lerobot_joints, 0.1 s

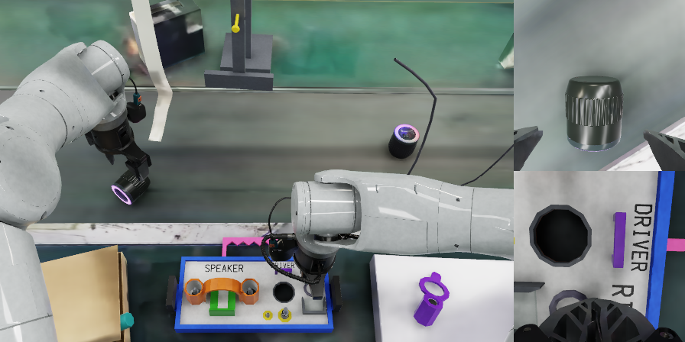R joints 11 -51 -27 -112 47 59 40, 343 -104 31, -1 0 -100, 100 0 -1, 0. L joints 155 73 -108 -52 -96 49 -49, 550 270 89, 0 0 -100, -60 -80 0, 75. Camera 0 11 855, 58 -1 -81, 0 -100 1
{"right_j1.pos": 11.0, "right_j2.pos": -51.1, "right_j3.pos": -27.2, "right_j4.pos": -112.4, "right_j5.pos": 47.3, "right_j6.pos": 59.3, "right_j7.pos": 39.7, "right_grip.pos": 0, "left_j1.pos": 154.9, "left_j2.pos": 73.2, "left_j3.pos": -108.0, "left_j4.pos": -51.9, "left_j5.pos": -96.2, "left_j6.pos": 49.2, "left_j7.pos": -49.2, "left_grip.pos": 96}

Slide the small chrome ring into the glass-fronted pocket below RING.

{"right_j1.pos": 14.1, "right_j2.pos": -51.1, "right_j3.pos": -30.7, "right_j4.pos": -116.0, "right_j5.pos": 53.3, "right_j6.pos": 59.4, "right_j7.pos": 33.7, "right_grip.pos": 0, "left_j1.pos": 154.9, "left_j2.pos": 73.2, "left_j3.pos": -108.0, "left_j4.pos": -51.9, "left_j5.pos": -96.2, "left_j6.pos": 49.2, "left_j7.pos": -49.2, "left_grip.pos": 96}
